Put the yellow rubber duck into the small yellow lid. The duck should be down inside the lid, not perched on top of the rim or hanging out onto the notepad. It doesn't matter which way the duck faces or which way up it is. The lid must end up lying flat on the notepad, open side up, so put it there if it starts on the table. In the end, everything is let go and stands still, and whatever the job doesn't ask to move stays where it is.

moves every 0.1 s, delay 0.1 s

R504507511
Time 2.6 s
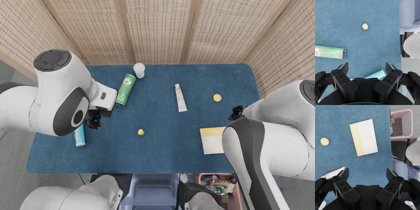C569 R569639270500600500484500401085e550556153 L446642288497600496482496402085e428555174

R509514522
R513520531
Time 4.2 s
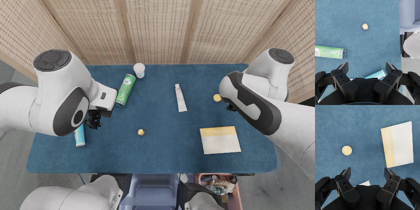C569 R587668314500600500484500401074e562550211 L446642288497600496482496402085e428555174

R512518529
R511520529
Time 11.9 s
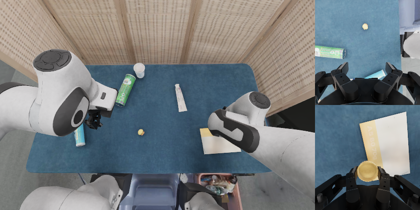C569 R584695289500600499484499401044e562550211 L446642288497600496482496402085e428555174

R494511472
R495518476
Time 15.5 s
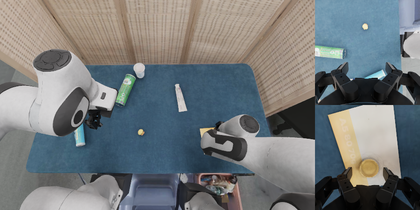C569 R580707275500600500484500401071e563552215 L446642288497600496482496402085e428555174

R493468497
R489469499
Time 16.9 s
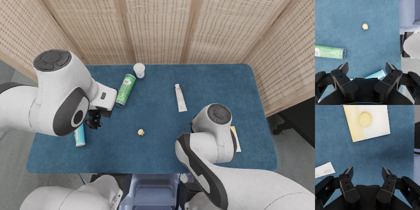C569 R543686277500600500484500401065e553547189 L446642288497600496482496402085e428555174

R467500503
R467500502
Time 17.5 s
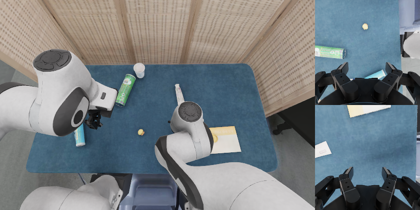C569 R522686279500600500484500401065e550548195 L446642288497600496482496402085e428555174

R468500503
R468500503
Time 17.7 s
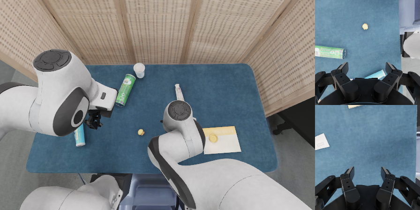C569 R515686279500600500484500401061e549548197 L446642288497600496482496402085e428555174

R468500503
R467500503
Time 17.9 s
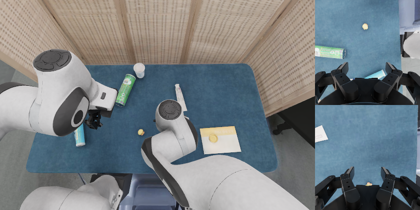C569 R508686280500600500484500401061e547548200 L446642288497600496482496402085e428555174

R467500504
R468500504
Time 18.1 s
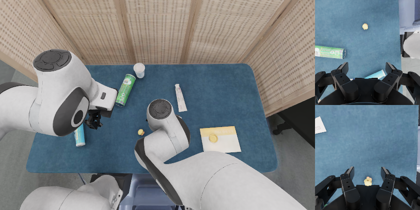C569 R500686280500600500484500401061e546549203 L446642288497600496482496402085e428555174

R468501504
R468502503
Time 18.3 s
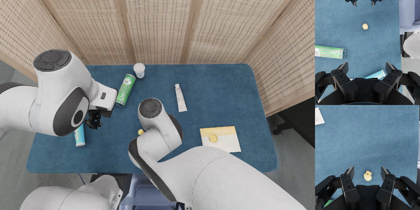C569 R493686281500600500484500401061e545550206 L446642288497600496482496402085e428555174

R469506503
R471508503
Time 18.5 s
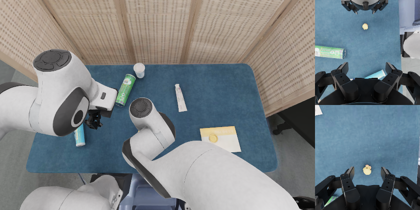C569 R486687281500600500484500401061e543551210 L446642288497600496482496402085e428555174

R483506503
R488509503
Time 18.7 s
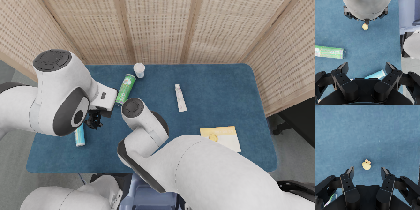C569 R480689282500600499484499401061e542553214 L446642288497600496482496402085e428555174

R492511502
R489514502
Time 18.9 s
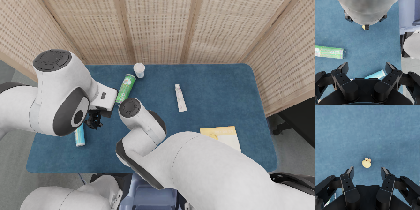C569 R478691282500600499484499401061e541554217 L446642288497600496482496402085e428555174

R490511502
R496507503
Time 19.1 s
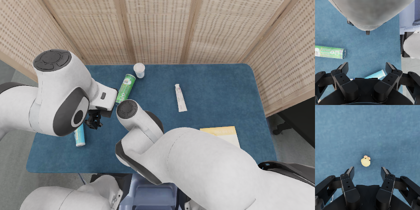C569 R476694282500600499484499401061e539555220 L446642288497600496482496402085e428555174

R499507501
R500507501
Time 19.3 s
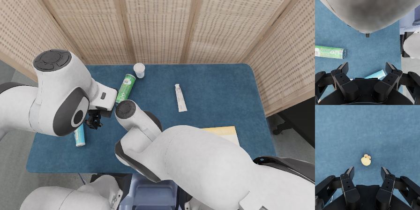C569 R475695282500600499484499401061e539556222 L446642288497600496482496402085e428555174

R500507501
R499506501
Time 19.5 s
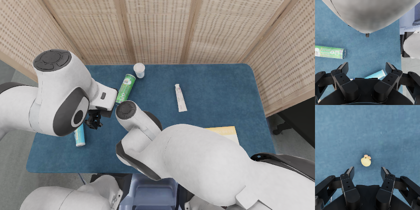C569 R475697282500600499484499401061e538557223 L446642288497600496482496402085e428555174

R499507502
R500505502
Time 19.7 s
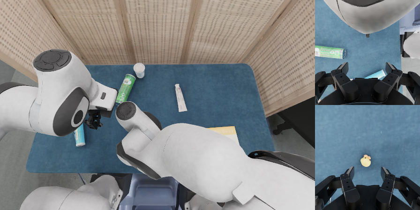C569 R475698282500600499484499401061e538557224 L446642288497600496482496402085e428555174

R500502501
hold
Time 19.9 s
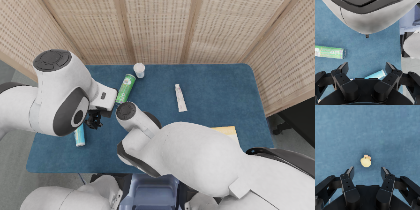C569 R474699282500600499484499401061e537558225 L446642288497600496482496402085e428555174

hold
R501499501
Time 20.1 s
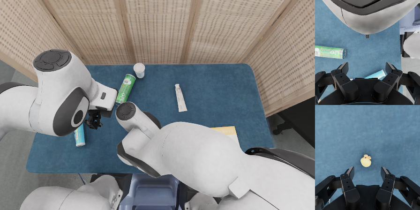C569 R474699282500600499484499401061e537558225 L446642288497600496482496402085e428555174

R502499501
R501499501
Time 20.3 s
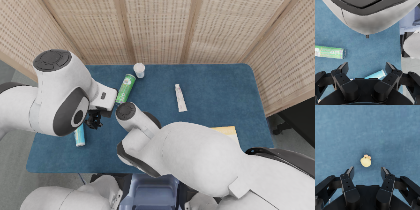C569 R474699282501600499484499401061e537558225 L446642288497600496482496402085e428555174

hold
hold
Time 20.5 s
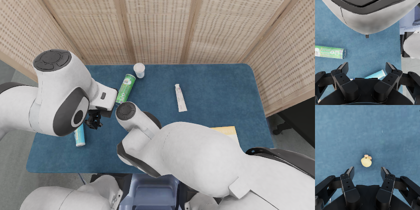C569 R474699283501600500484500401061e537558225 L446642288497600496482496402085e428555174

hold
R503509501
R506519502
R504526503501500501500
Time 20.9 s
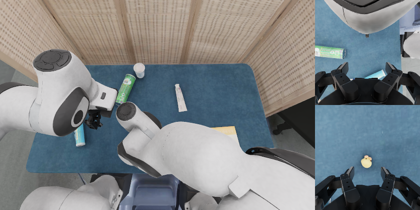C569 R475701283501600500484500401061e537559226 L446642288497600496482496402085e428555174

R500526502
R498517500
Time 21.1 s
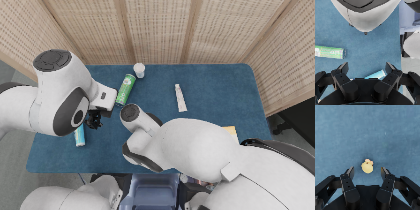C569 R476706283500600500484500401061e536561230 L446642288497600496482496402085e428555174

R499513500
R499506503500501500460
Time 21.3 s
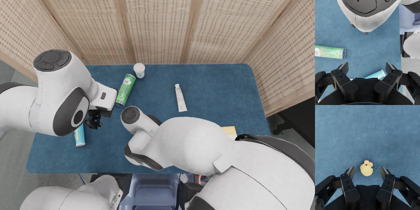C569 R476709283500600500484500401061e535562232 L446642288497600496482496402085e428555174

R499503502500501500460
R498500501500500500460
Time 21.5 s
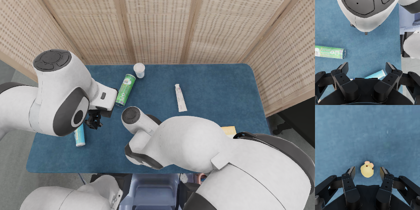C569 R476711283500600500484500401053e535563232 L446642288497600496482496402085e428555174

R499501500500500500460
R500501500500500500461
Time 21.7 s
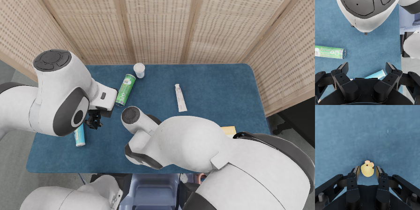C569 R476710283500600500484500401034e535563232 L446642288497600496482496402085e428555174

R500501500500500500470
R499501500500500500478
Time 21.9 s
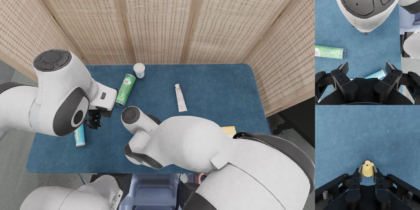C569 R476710283500600500483500401022e535563232 L446642288497600496482496402085e428555174

R499501500500500500478
R499501500500500500478
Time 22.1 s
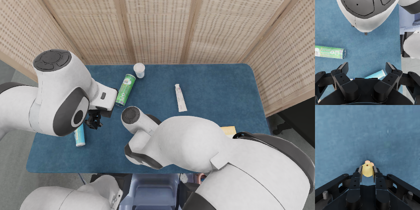C569 R476711283500600500483500401023e535563232 L446642288497600496482496402085e428555174

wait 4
R500490500
R500479500
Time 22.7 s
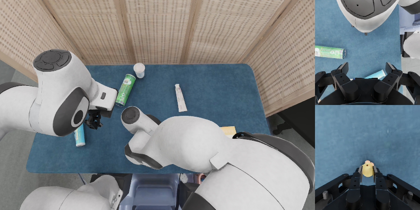C569 R476710283500600500483501401023e535563232 L446642288497600496482496402085e428555174

R501466500
R503462499
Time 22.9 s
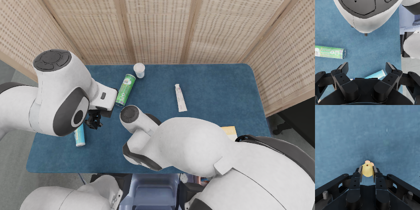C569 R475706284500600501483501401023e536561229 L446642288497600496482496402085e428555174

R503478498
R503494498
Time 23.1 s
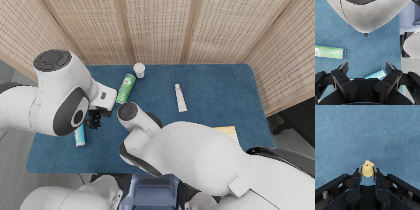C569 R475699284500600501483501401023e538558225 L446642288497600496482496402085e428555174

R503503498
R502500500
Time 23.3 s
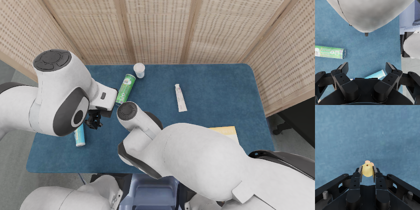C569 R476698283500600500483500401023e538557224 L446642288497600496482496402085e428555174

R501497500
R501498499
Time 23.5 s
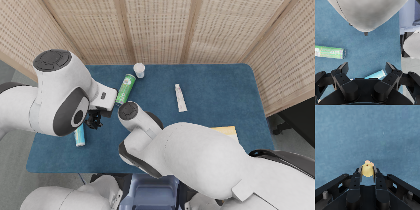C569 R476698283500600500483500401022e538557224 L446642288497600496482496402085e428555174

hold
hold
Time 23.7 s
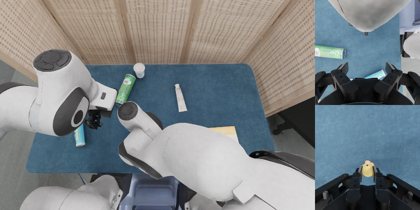C569 R476698283500600500484500401022e538557224 L446642288497600496482496402085e428555174

hold
hold
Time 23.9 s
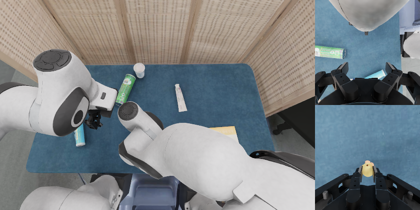C569 R476698283500600500483500401022e538557224 L446642288497600496482496402085e428555174

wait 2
R510491499
R520483499
R529478498
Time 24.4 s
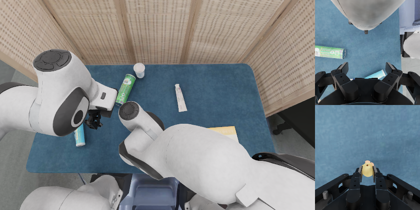C569 R478696283500600500483500401022e539556221 L446642288497600496482496402085e428555174

R529480496
R529485495
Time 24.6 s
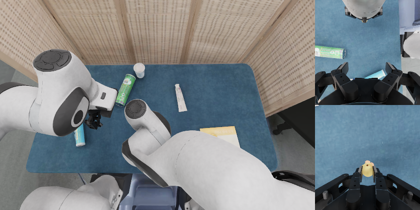C569 R485692283500600501483501401022e542553215 L446642288497600496482496402085e428555174

R531486496
R532489496
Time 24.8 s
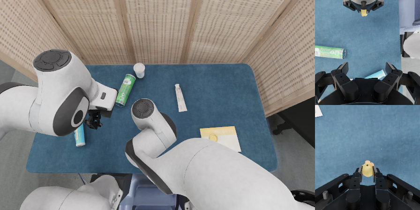C569 R491688282500600501483501401022e544551210 L446642288497600496482496402085e428555174

R532491496
R533494497
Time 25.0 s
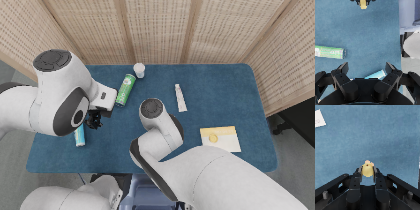C569 R498686281500600501483501401022e546549204 L446642288497600496482496402085e428555174

R533496497
R533498497
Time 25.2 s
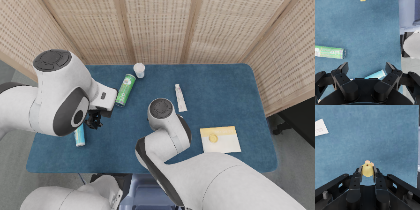C569 R505685281500600501483501401022e547549200 L446642288497600496482496402085e428555174

R533499497
R534500497
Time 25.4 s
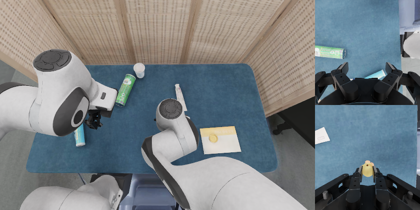C569 R512685280500600500483500401022e548548197 L446642288497600496482496402085e428555174

R534500497
R533500497
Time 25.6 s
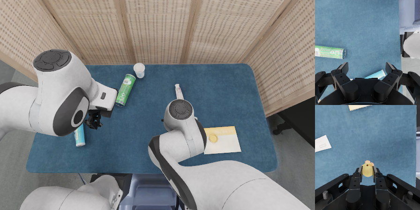C569 R519685279500600500483500401022e549548195 L446642288497600496482496402085e428555174

R533499498
R533500498
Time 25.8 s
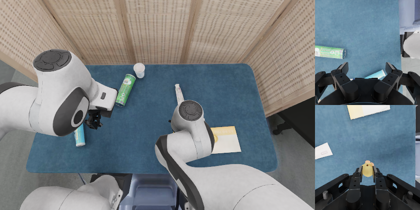C569 R526685279500600500483500401022e550547192 L446642288497600496482496402085e428555174

R534500497
R533500497
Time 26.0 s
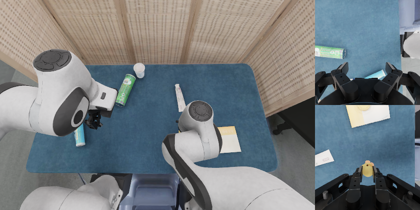C569 R533685278500600500483500401022e551547190 L446642288497600496482496402085e428555174

R534500497
R534500498
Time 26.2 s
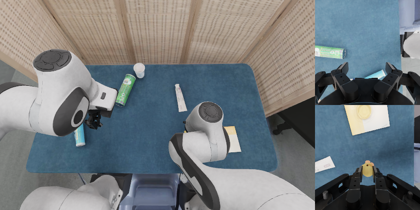C569 R540685277500600500483500401022e552547189 L446642288497600496482496402085e428555174

R534500498
R534500498
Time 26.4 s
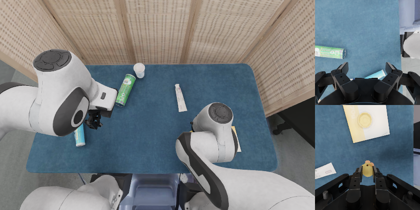C569 R548685277500600500483500401022e553547188 L446642288497600496482496402085e428555174

R534500498
R535501497
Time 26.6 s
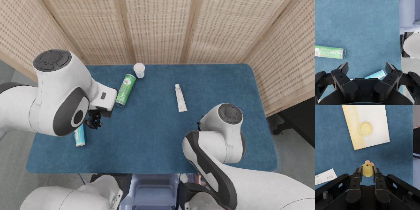C569 R555685276500600500483500401022e554547187 L446642288497600496482496402085e428555174

R534501498
R534504497500499500490
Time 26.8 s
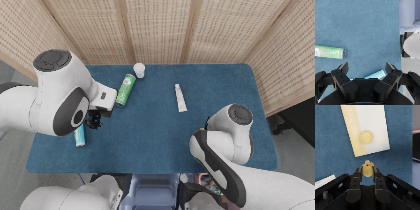C569 R562685276500600500483500401022e555547187 L446642288497600496482496402085e428555174

R531506498
R520506499
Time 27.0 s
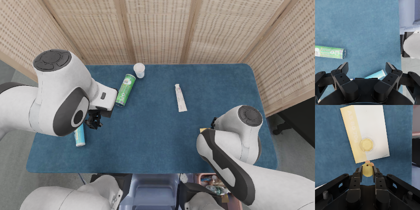C569 R569686275500600500484500401022e556547187 L446642288497600496482496402085e428555174

R514509501
R512511501
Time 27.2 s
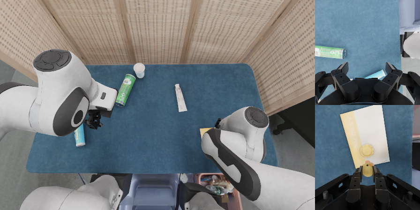C569 R572687274500600500484500401022e557547189 L446642288497600496482496402085e428555174

R515513500
R513510501
